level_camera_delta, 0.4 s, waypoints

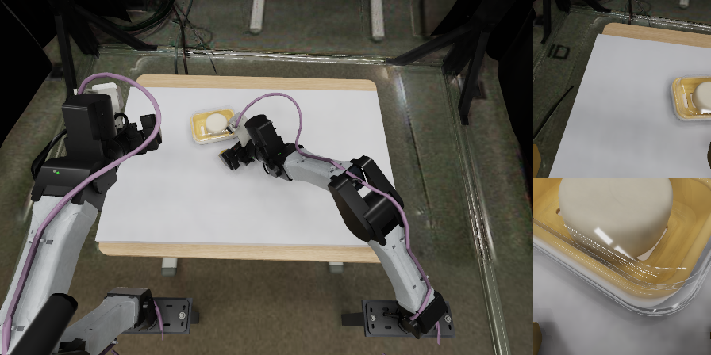R -72 842 482, -58 61 54, 68 0 73, 94. L -283 577 365, -16 62 76, 98 0 20, 94. Camera 854, 2 92 40, 100 -2 0

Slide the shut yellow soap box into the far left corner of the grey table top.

R663463465490512490500 L590539539494477499500
